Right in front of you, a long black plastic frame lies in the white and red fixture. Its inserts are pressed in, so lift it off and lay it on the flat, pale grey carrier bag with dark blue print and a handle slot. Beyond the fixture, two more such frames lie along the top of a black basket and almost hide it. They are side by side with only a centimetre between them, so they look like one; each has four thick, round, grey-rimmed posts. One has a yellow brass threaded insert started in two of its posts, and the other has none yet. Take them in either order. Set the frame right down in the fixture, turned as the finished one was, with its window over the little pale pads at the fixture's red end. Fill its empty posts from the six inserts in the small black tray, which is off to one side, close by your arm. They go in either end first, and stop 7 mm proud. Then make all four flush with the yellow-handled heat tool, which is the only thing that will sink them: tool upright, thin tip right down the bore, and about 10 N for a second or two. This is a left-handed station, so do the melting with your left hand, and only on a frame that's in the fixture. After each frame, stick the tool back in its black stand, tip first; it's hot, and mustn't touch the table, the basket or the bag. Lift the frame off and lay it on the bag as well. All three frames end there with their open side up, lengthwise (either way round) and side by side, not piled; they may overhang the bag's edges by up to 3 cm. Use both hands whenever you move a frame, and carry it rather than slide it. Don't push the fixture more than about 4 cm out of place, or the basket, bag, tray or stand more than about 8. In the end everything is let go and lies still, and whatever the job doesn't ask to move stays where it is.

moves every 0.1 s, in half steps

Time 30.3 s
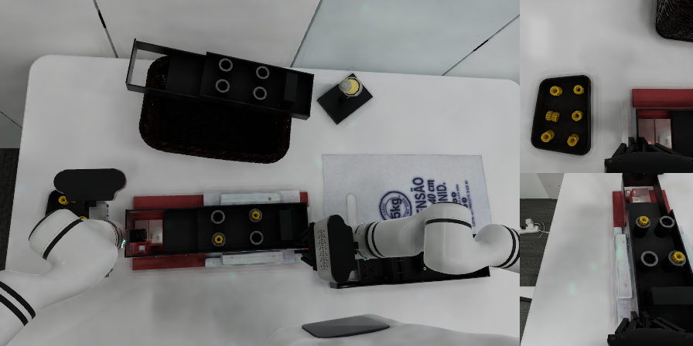C575 R551702257459591496494501600003e636630248 L467706262500600510600499506003e441598216

R498510501 L496510501
R497508500 L496508501
R499508498 L497508500
R499510498 L497508500
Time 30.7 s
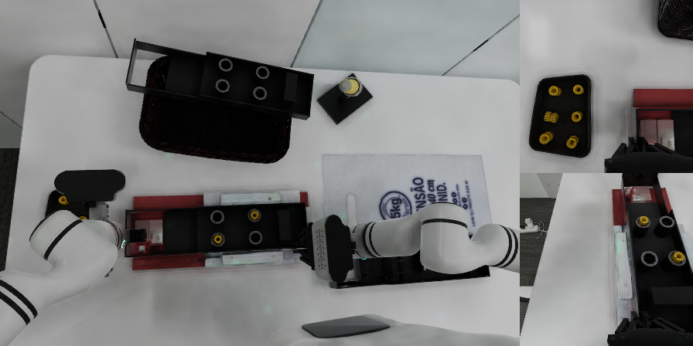C575 R551704257459591497494501600003e636630248 L467707262500600510600499506003e441599216

R499508498 L498506501
R499506498 L497506500
R500500500 L500500500
R500500500
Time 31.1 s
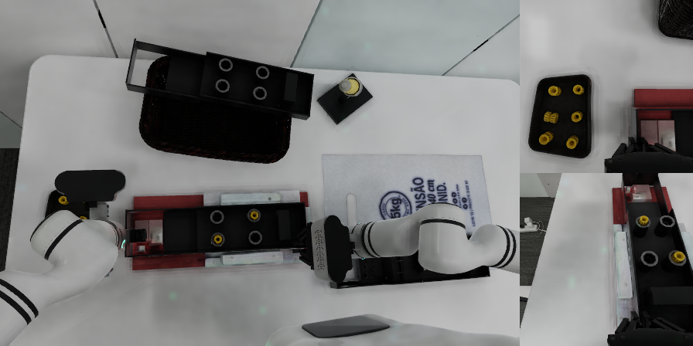C575 R551705257459591497494501600003e636630248 L467708262500600510600499506003e441599216

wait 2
R500500500500500500514 L500498500500500500522
R500500500500500500514 L500498500500500500522
R500500500500500500511 L502500499500500500518
hold
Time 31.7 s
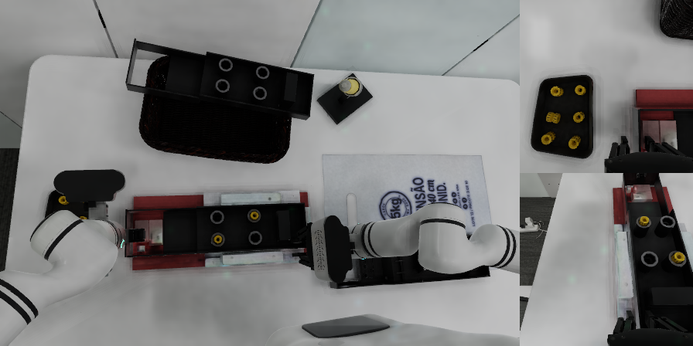C575 R551705257459591496493501600015e636630248 L467708262499600510600500506024e441599216

L504500499
L504500499
hold
R500462500 L502468499
R500422500 L502436499
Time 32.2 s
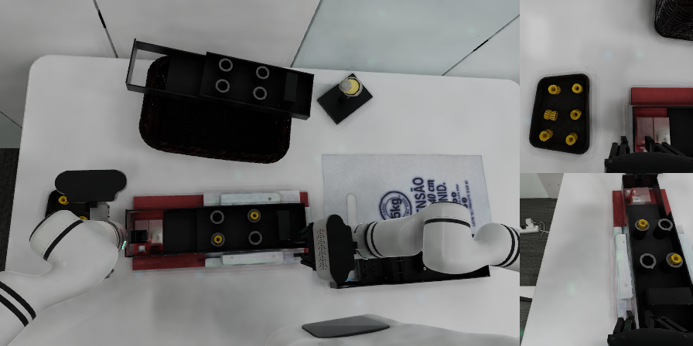C575 R551700257459591496494501600015e637630248 L468704262501600509600499506024e440596215

R518440511503508508500 L466438501506506501500
R543478521505516514500 L438456496511512502500
R557498523502522513500 L430466490511508502500
R558496524502524516500 L433490490513510500500
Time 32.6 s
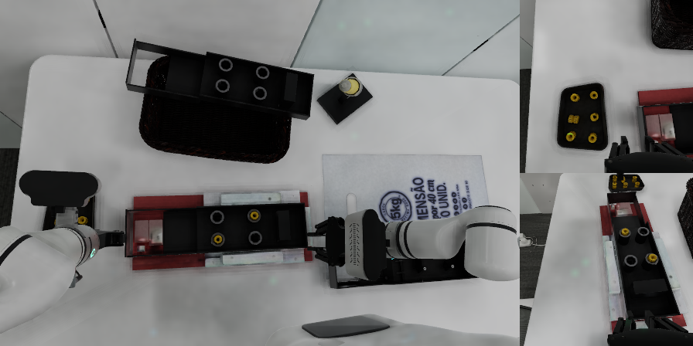C575 R557693260450586503504498600015e648627241 L459695262502599517600499497024e438585208

R563494528503526520500 L428512491514512502500
R551498519501520514500e557486418 L444516489508504501500
R549498516498520511500e540486426 L456528491507504500500
R540494513501518514500 L458540497510508500500
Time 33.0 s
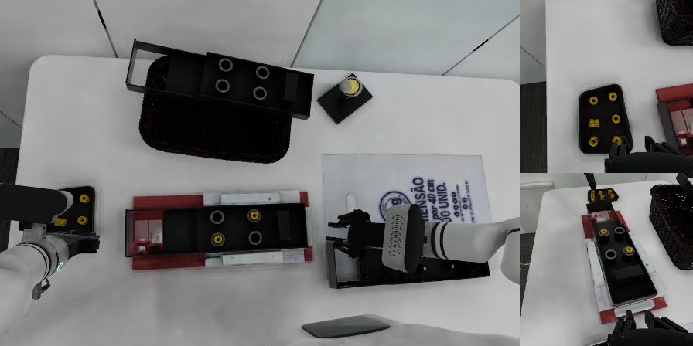C575 R567692265441580512517498598015e659624227 L448700260503597524599500489024e438583202

R542498513501518512500 L461542491507504500500
R536500511500514510500 L476532498506502498500
R530496513500512510500 L487516500
R528496511500514507500 L496504498
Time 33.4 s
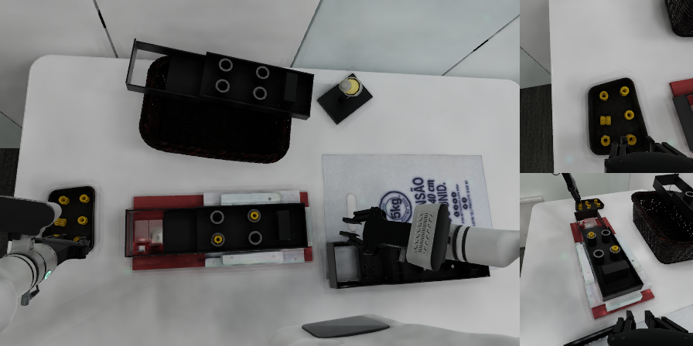C575 R573691267437575518527499596015e665619218 L443705259504596527599500487024e439586201

R524498509500512507500
R520498507500508507500
R519500509501508504500
R515498506500506503500
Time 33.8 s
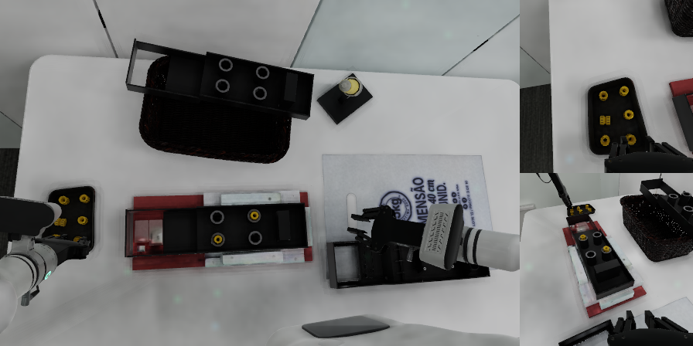C575 R576690269435573522532500595015e667616214 L443705259504596527599500487024e439586200

R511498504500504503500
R512498506501506504500
R512500506501506504500
R514500505
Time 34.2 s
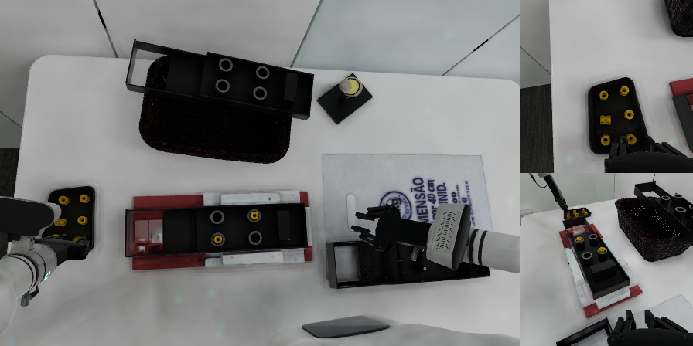C575 R578690270434571524534500594015e668615212 L443705259504596527599500487024e439586200

R507500502
Re496504491
Re496506491
hold
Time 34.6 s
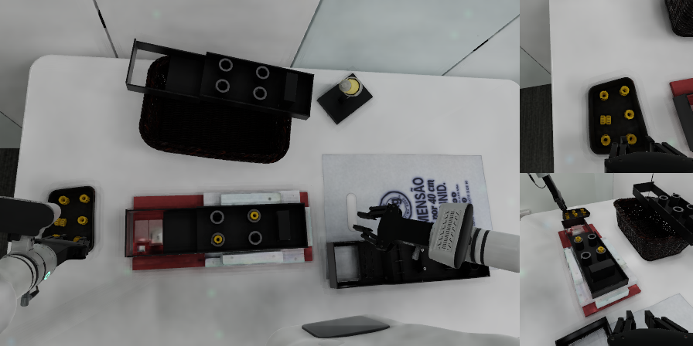C575 R579690270434571525535500594015e668615211 L443705259504596527599500487024e439586200

hold
hold
L500512503
L500522503
L505524504
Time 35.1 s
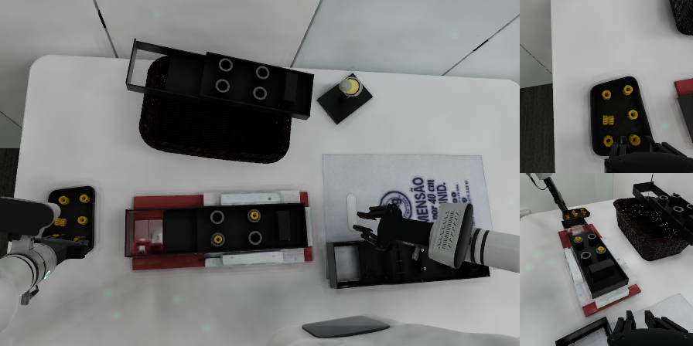C575 R579690270434571525535500594015e668615211 L442707259503596527599500488024e439588201

L507516502
L506512501
L504514499
L504514499
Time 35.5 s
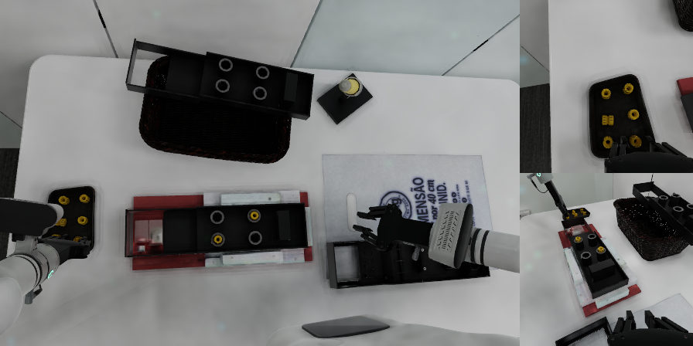C575 R579690270434571525535500594015e668615211 L442710260503596527599500488024e440591201

L504512502
L504510502
L506510501
L506510501
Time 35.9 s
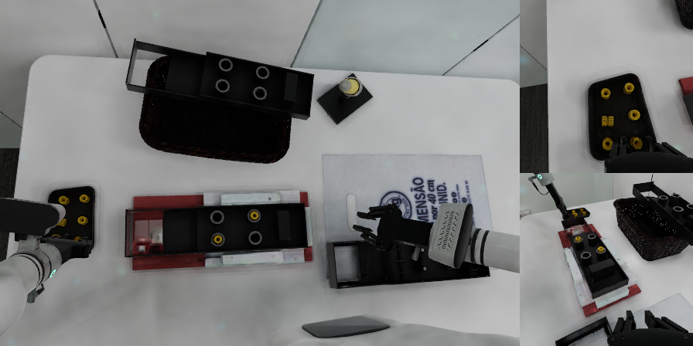C575 R579690270434571525535500594015e668615211 L443712260503596527599500488024e440592201

L504506499500502500485
L504502499500502500485
L504502499500502500490
L504502499500500500494
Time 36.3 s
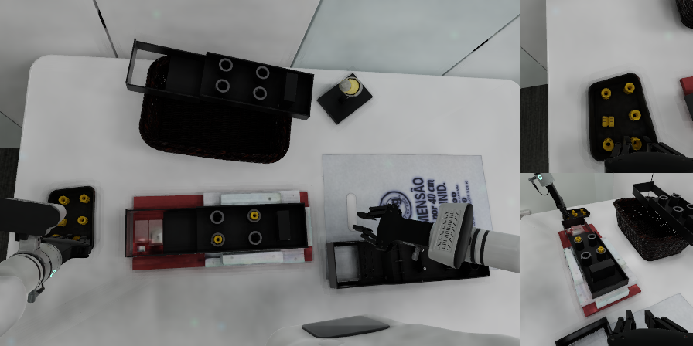C575 R579690270434571525535500594015e668615211 L442712260503596527599501488015e440593201

L504502499500500500494
L504502499499500498494
L503502498
hold
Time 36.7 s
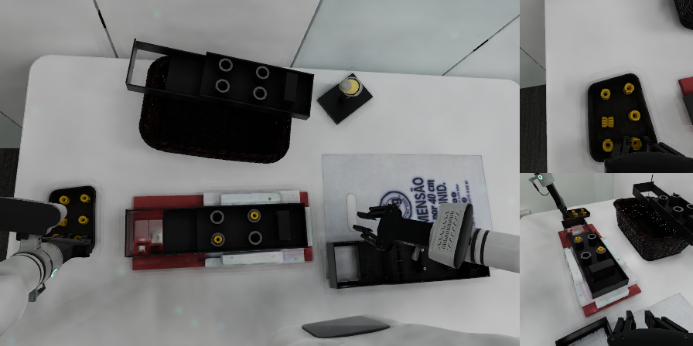C575 R579690270434571525535500594015e668615211 L443712260503596527599500487015e440592202

hold
hold
L506472498500504500490
L510444497500506500490
L528432501501518502490
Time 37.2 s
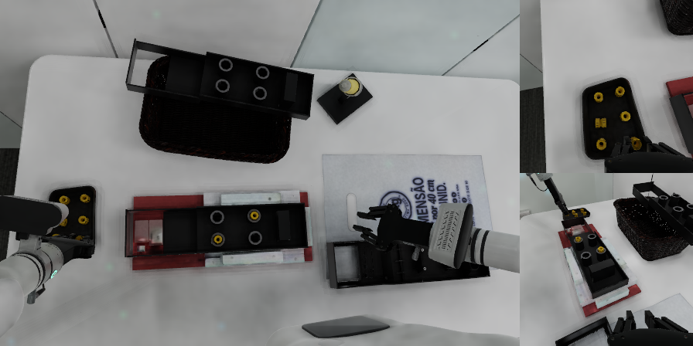C575 R579690270434571525535500594015e668615211 L446705260505596527599499483015e439587201

L548436502500530503490
L566442501501536502490
L564444505501536502490
L564456502501534502490
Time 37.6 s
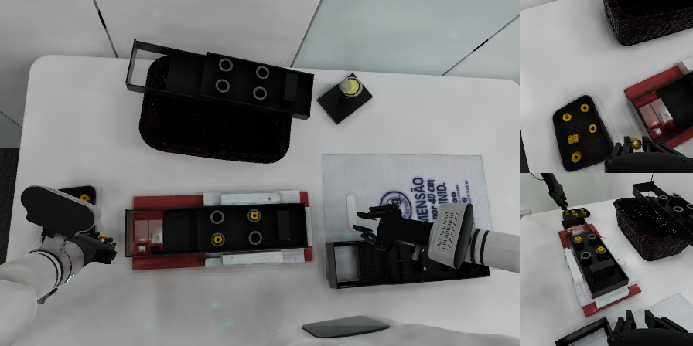C575 R579690270434571525535500594015e668615211 L460695259512596525592499460015e438578202

L562468506501532502490
L551478505501524502490
L554486505501522502490
L562492504501526502490
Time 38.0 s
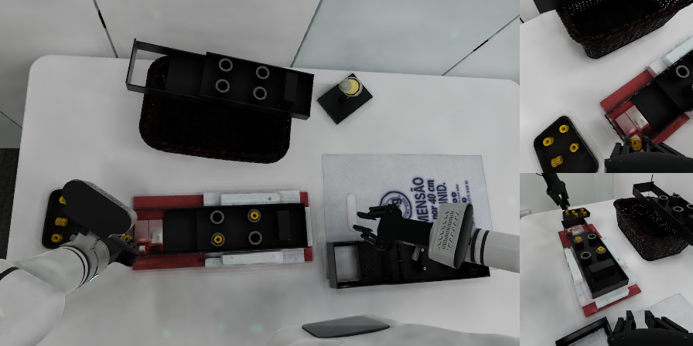C575 R579690270434571525535500594015e668615211 L472691259515596523583500444015e438578205

L564494505500526500490
L564498505500524500490
L569500506500526500490
L571500505502526499490
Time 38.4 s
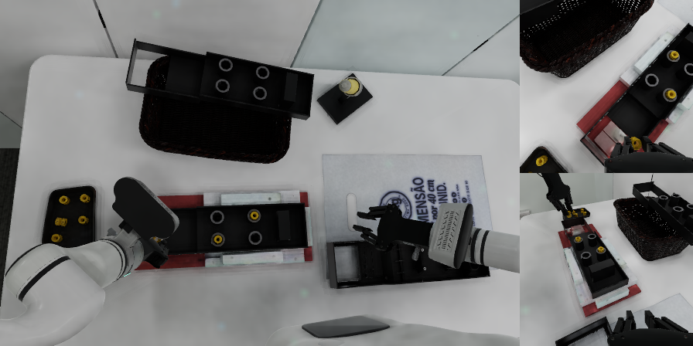C575 R579690270434571525535500594015e668615211 L485691260519596519571500430015e438584211

L570498508502526499490
L574500505502526499490
L570498508502526499490
L571500505502526499490
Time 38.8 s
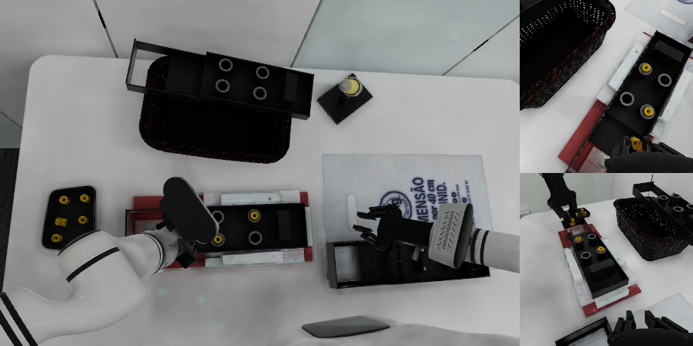C575 R579690270434571525535500594015e668615211 L499691260522596515558500418015e440592219

L574500505502526499490
L574498505502526499490
L572498506502526499490
L574500505502526499490
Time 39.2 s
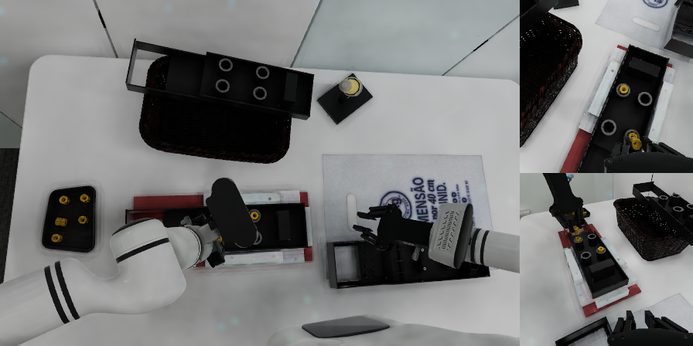C575 R579690270434571525535500594015e668615211 L513691260525596511542500409015e444600230

L568500504500524500490
L541498505500514500490
L532504503502506499490
L530512500500504500490
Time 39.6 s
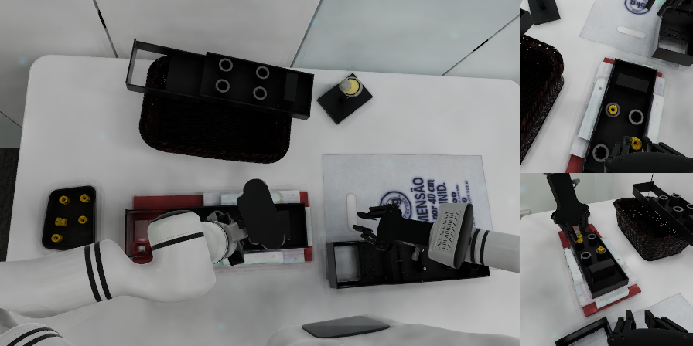C575 R579690270434571525535500594015e668615211 L521692260526596509534500406015e450605238

L534510502
L526508505
L520506503
L517506503500502500490
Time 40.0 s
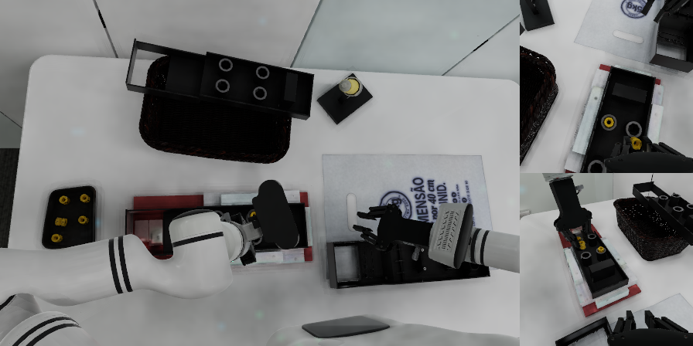C575 R579690270434571525535500594015e668615211 L526694260526596509533500405015e453609241

L514504502
L511504502
L508504501
L510504503
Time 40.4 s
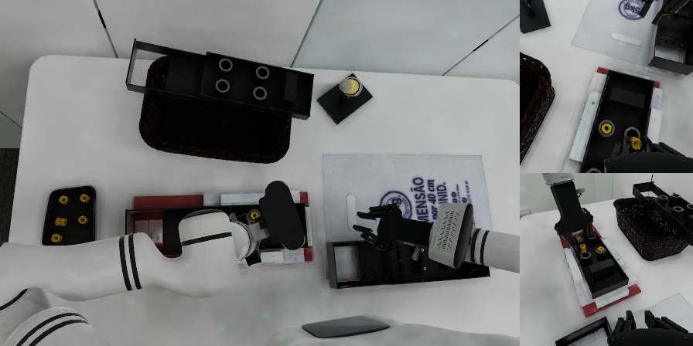C575 R579690270434571525535500594015e668615211 L529695260526596508532500405015e455610242

L510502503500502500490
L507502502
hold
hold
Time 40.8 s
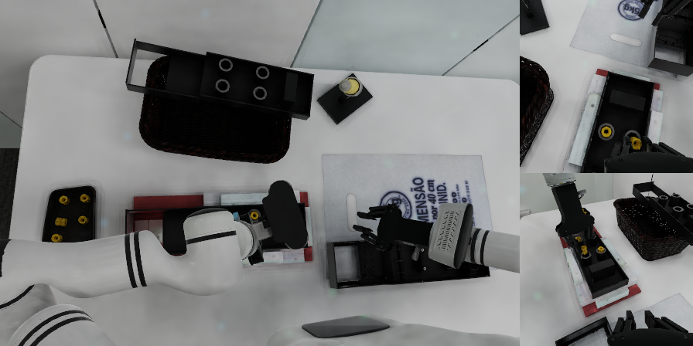C575 R579690270434571525535500594015e668615211 L530695261526596508531500405015e456611243

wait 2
L504502502
L507504502
L507504502
L502506503
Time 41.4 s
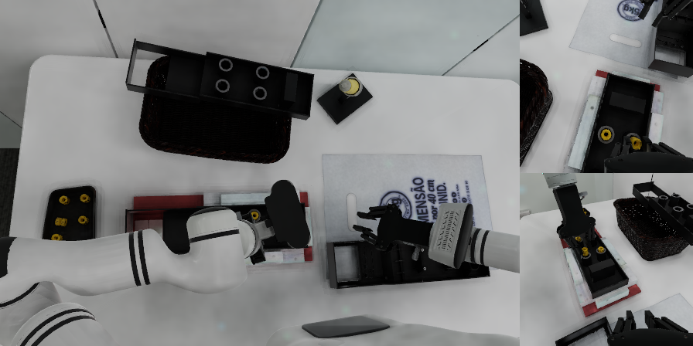C575 R579690270434571525535500594015e668615211 L531696261526596508531499405015e457612244

L501510502
L500508500
L499508498
L500510500
